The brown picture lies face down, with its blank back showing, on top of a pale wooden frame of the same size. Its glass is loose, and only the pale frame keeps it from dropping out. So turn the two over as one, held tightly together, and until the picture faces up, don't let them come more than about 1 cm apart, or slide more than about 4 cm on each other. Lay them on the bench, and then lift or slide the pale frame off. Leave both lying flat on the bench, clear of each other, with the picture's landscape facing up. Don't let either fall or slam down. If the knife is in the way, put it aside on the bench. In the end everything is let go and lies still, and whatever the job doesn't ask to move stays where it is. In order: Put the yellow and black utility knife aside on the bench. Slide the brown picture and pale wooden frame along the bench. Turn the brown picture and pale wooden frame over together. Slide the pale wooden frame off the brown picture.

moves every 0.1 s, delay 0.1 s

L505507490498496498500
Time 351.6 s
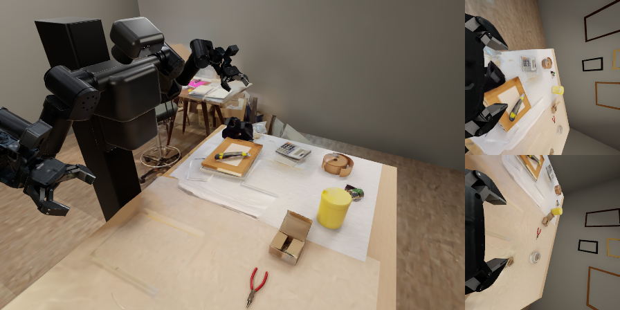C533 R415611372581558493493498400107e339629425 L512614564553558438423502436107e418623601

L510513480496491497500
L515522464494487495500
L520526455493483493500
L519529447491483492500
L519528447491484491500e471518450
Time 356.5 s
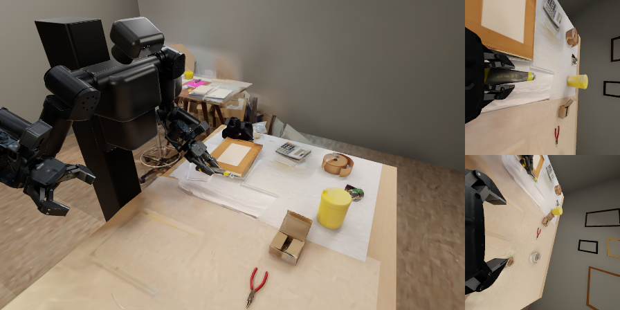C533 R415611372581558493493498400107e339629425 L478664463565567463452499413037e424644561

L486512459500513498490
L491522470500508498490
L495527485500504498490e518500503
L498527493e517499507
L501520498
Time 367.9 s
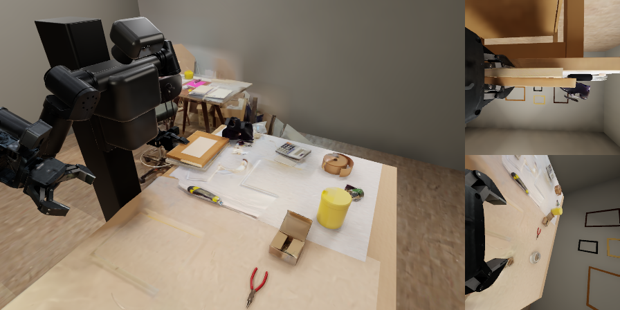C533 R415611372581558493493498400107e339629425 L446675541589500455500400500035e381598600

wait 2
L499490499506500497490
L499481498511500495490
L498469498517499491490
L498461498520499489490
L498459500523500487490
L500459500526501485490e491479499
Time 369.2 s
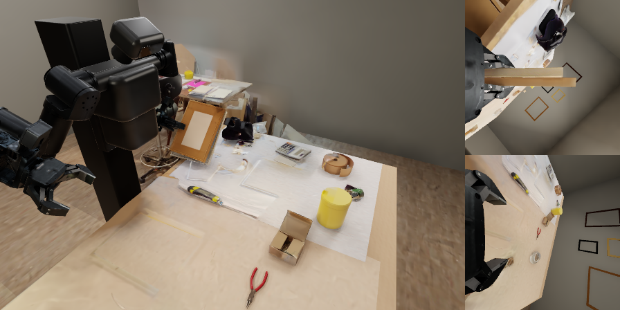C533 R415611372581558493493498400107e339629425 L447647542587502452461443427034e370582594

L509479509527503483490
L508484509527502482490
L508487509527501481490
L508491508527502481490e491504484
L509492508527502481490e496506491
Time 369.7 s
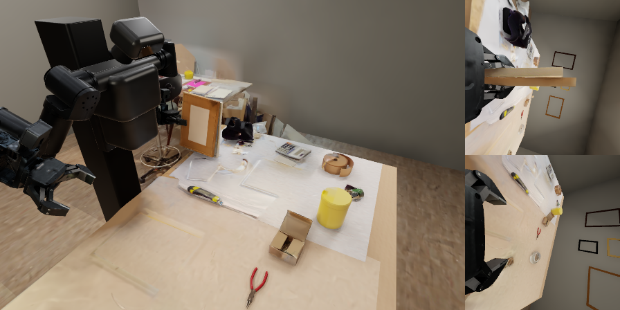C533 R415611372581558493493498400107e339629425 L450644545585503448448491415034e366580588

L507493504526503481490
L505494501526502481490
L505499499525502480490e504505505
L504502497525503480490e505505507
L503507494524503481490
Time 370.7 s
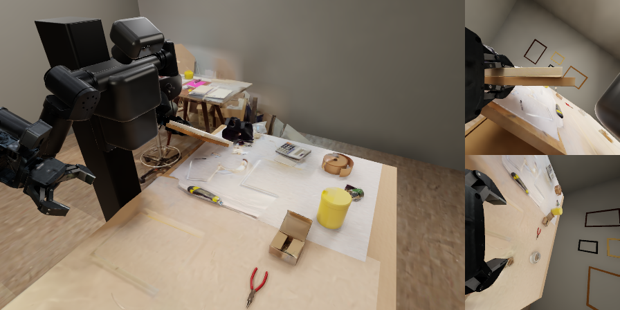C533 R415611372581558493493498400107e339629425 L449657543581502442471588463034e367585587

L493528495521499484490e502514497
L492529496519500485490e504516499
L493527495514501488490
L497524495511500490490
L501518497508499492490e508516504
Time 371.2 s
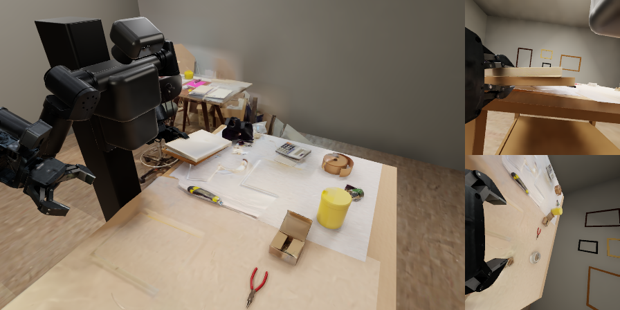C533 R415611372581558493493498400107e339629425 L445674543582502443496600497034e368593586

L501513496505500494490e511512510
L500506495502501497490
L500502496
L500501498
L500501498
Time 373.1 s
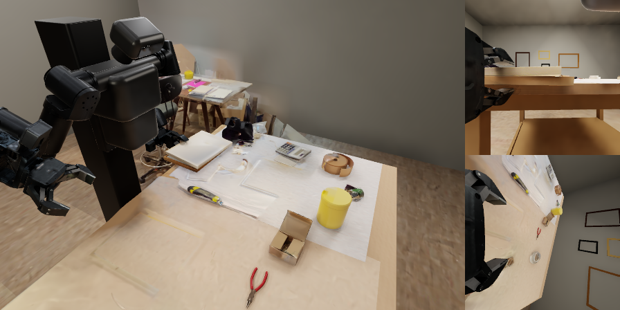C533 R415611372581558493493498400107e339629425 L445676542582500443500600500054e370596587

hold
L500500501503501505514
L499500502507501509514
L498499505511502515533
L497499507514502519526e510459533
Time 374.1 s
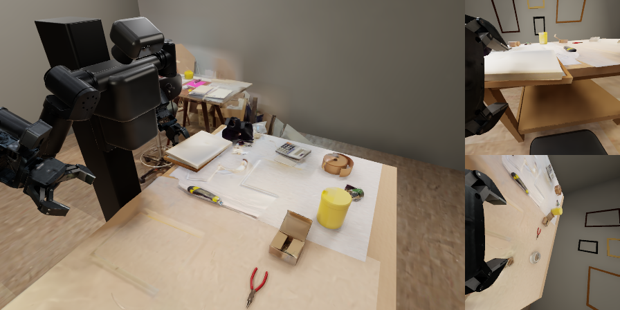C533 R415611372581558493493498400107e339629425 L446678543557567453449574544106e376574602

L507495495517504522500
L508494496514503517500
L509494496510502512500
L507497497504501506500
L505498497
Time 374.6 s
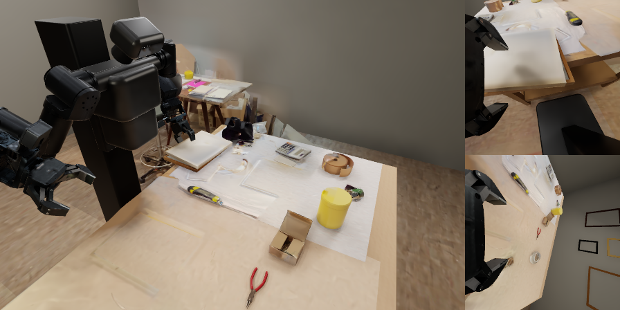C533 R415611372581558493493498400107e339629425 L448676542537587466436550559106e382573608

hold
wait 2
L503500498
L506500495
L511499491
L515499487
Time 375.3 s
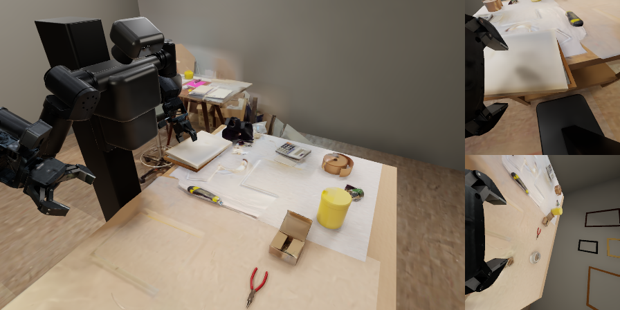C533 R415611372581558493493498400107e339629425 L450677541537587467436549559106e383578608

L518499485
L521498483
L521497482
L521497482
L521498482
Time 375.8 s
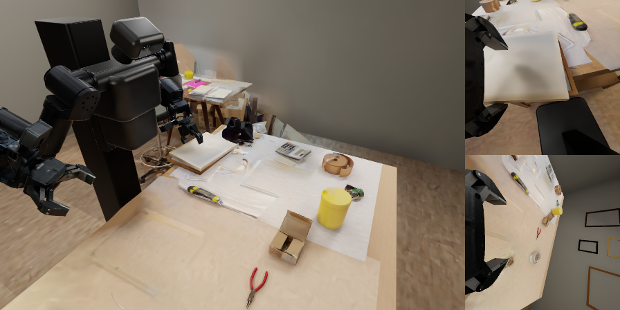C533 R415611372581558493493498400107e339629425 L458677534536587467436549559107e386590607

L521498483
L521498483
L521498483
L518492488
L514486494
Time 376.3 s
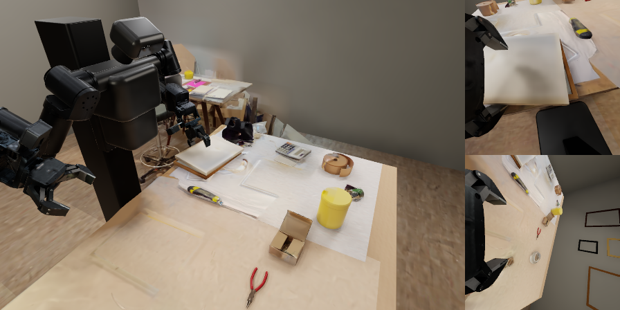C533 R415611372581558493493498400107e339629425 L468675527536587466436549559107e391603605

L514487497
L517490498
L520495496
L523497492
L524498488
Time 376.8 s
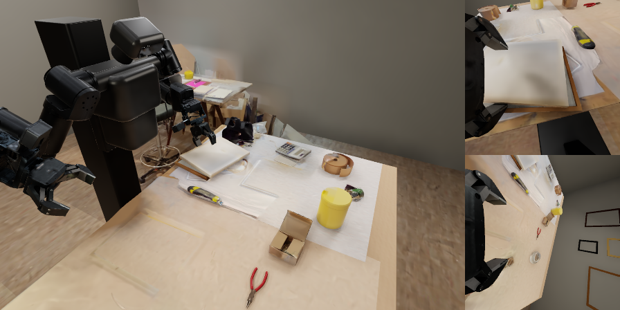C533 R415611372581558493493498400107e339629425 L475672525536587467436549559107e396610603

L523498484
L523499481
L523499481
L523499481
L523499481
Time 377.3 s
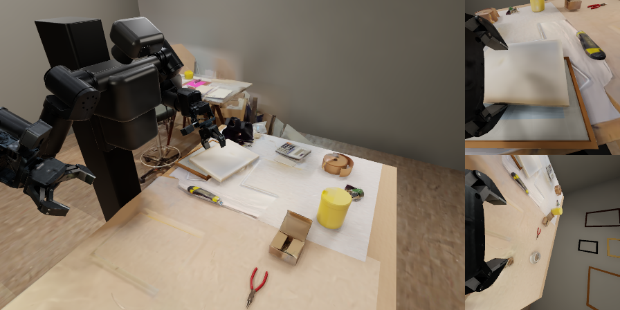C533 R415611372581558493493498400107e339629425 L486672517537587467436550559107e406623597

L523499481
L523498481
L522498481
L522499481
L522499481
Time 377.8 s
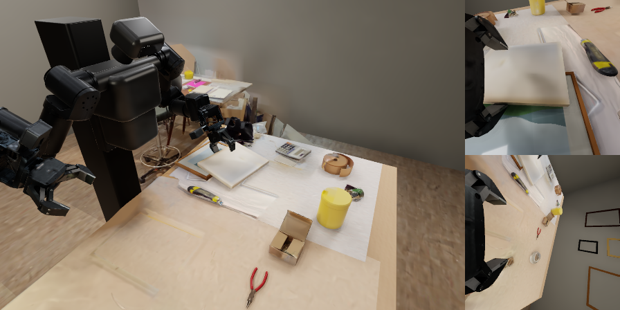C533 R415611372581558493493498400107e339629425 L498672508537587467436550559107e418633588

L522499481
L518499484
L514499486
L507499492
L502499496
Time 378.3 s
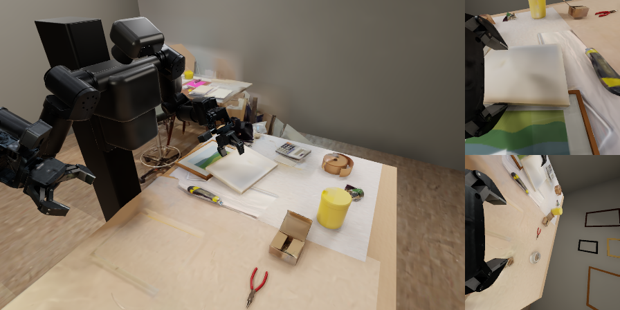C533 R415611372581558493493498400107e339629425 L504672503538586466436550558107e425637583

L499501498
L499501498
L499501498
L499500499
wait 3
L504500501
L509500502
L517500506
L521500508
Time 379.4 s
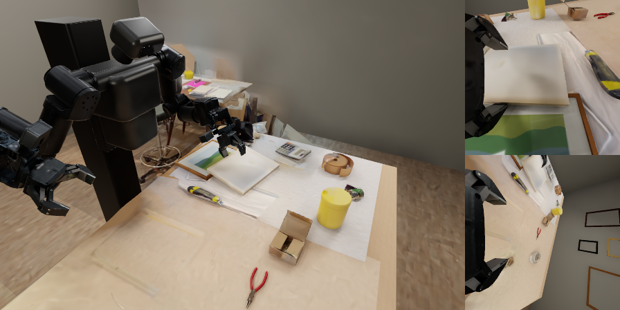C533 R415611372581558493493498400107e339629425 L507672502536587465436550558107e427638582

L524499508
L524499508
L522502505
L519506503
L513509497
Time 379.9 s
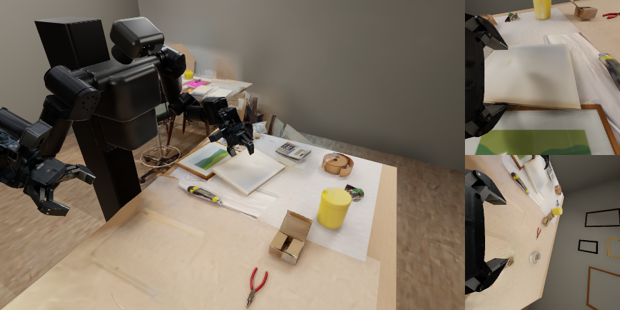C533 R415611372581558493493498400107e339629425 L516673504536587466436550558107e434638581

L510511494
L507507485
L506502479
L505499480
L505499485
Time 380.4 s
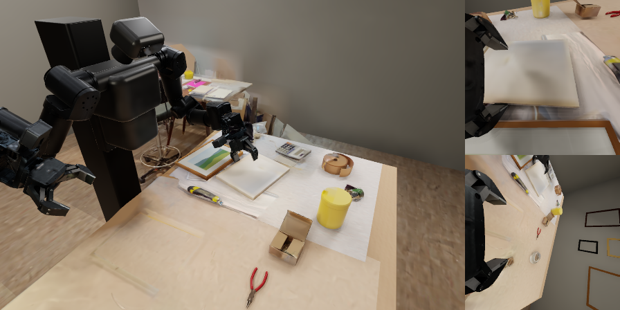C533 R415611372581558493493498400107e339629425 L518676497536587465436550558107e437640576

L504499494
L503499499
L503500502
L503500502
L502500502
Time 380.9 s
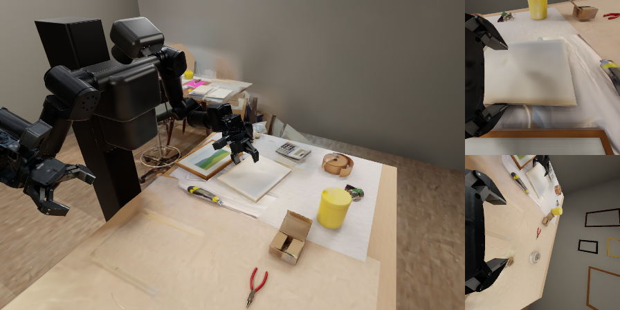C533 R415611372581558493493498400107e339629425 L519676495536587465436550558107e438641573

L501500501
hold
hold
L498491502499499498500
L496483504497499496500
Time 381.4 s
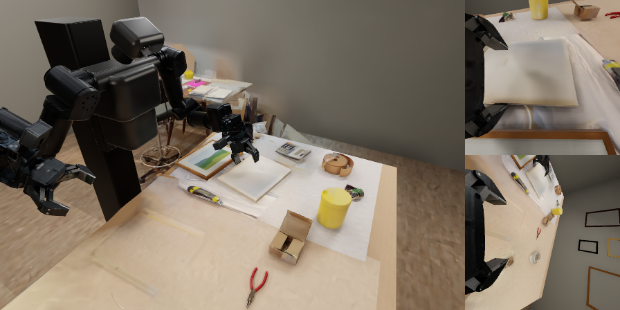C533 R415611372581558493493498400107e339629425 L519674495539585465437552557107e436640575

L492472507495500494500
L491466511494500493500
L490462511494500493500
L488463511493500493500
L489469508494500494500e488491520
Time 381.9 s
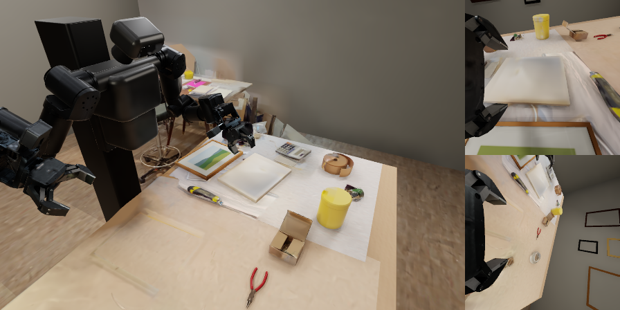C533 R415611372581558493493498400107e339629425 L516658499549576457444565551107e431639580

L491477507496500496500e492492517
L494489503
L497497501
hold
hold
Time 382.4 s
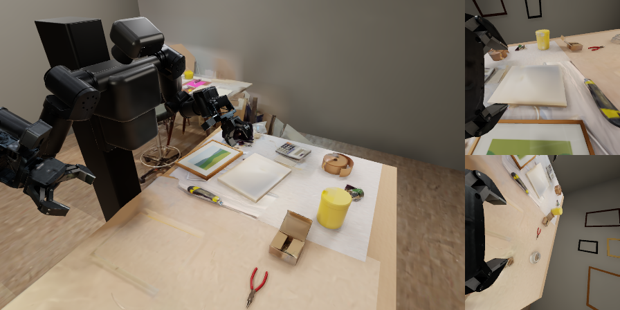C533 R415611372581558493493498400107e339629425 L514652501552573455446568549107e428636585

hold
hold
hold
hold
hold
hold
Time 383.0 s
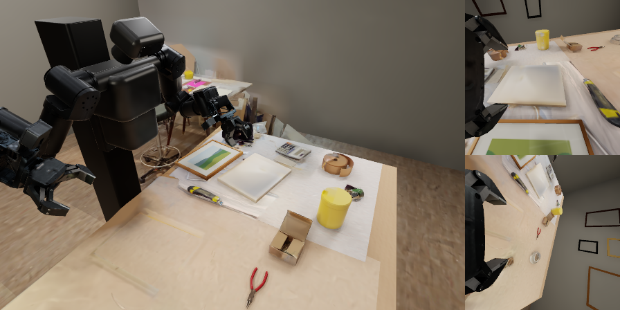C533 R415611372581558493493498400107e339629425 L513652501551573455446568549107e428636585

hold
hold
hold
hold
hold
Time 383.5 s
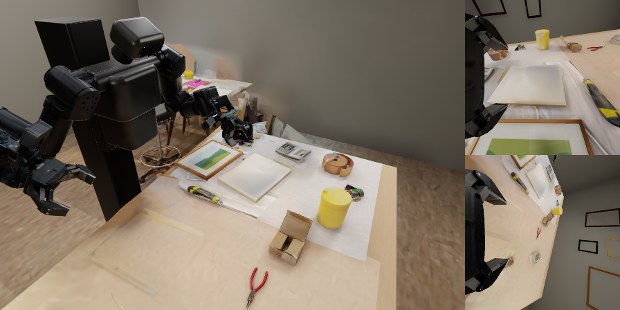C533 R415611372581558493493498400107e339629425 L513652501551573455446568549107e428636585

done
